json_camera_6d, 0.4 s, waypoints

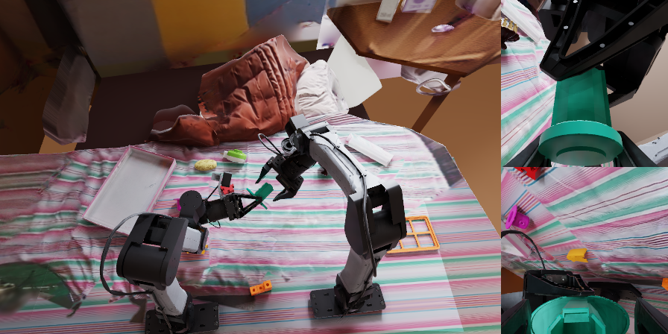R 49 62 868, -61 58 55, 70 71 3, 68. L 16 91 856, 96 -25 12, 11 -4 -99, 42. Camera 943, -2 -52 -85
{"right": {"position": [0.049, 0.062, 0.868], "rotation": [0.369, -0.403, 0.838, 0.704, 0.710, 0.031], "gripper": 0.068}, "left": {"position": [0.016, 0.091, 0.856], "rotation": [-0.249, -0.969, 0.007, 0.114, -0.036, -0.993], "gripper": 0.042}}

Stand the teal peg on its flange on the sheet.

{"right": {"position": [0.050, 0.058, 0.859], "rotation": [0.366, -0.416, 0.832, 0.697, 0.716, 0.051], "gripper": 0.029}, "left": {"position": [0.016, 0.091, 0.856], "rotation": [-0.249, -0.969, 0.007, 0.114, -0.037, -0.993], "gripper": 0.036}}
